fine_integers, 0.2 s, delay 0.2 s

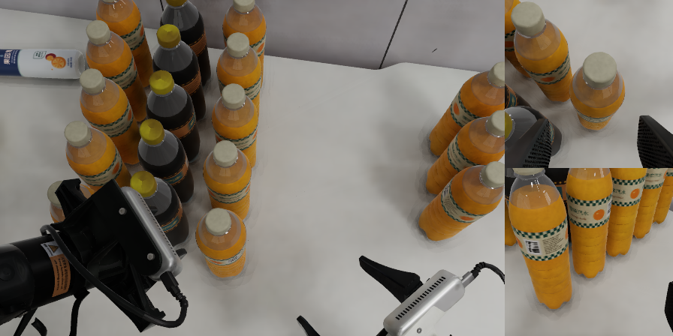R 184 -117 221, 58 73 -36, 78 -62 0, 95. L 205 88 295, 46 -48 -75, -72 -70 0, 51. Camera 80 -32 865, 35 6 -93, 15 -99 0
18382,-11661,22066,-20267,-9754,-13958,9475,20485,8752,29497,24898,-10513,9495,5075

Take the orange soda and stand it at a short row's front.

18374,-11646,22050,-20266,-9754,-13958,9588,20202,8804,29890,24773,-10522,9591,5162
